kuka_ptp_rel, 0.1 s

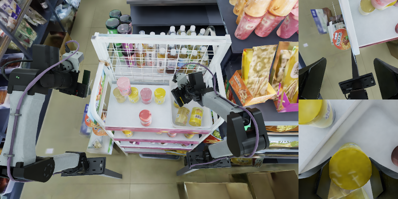R joints 12 85 46 -14 -17 -20, 325 -204 75, 50 40 -77, 62 -79 -1, 61. L joints -8 76 97 -77 7 11, 270 257 314, 54 -19 -82, -35 -94 -1, 86. Camera -101 -22 896, 46 -1 -89, -5 -100 -1

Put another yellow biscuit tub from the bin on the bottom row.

R: PTP_REL {A1 0.37, A2 -0.89, A3 3.92, A4 -3.24, A5 0.18, A6 0.10}
R: GRIP(50.6)
L: GRIP(87.0)
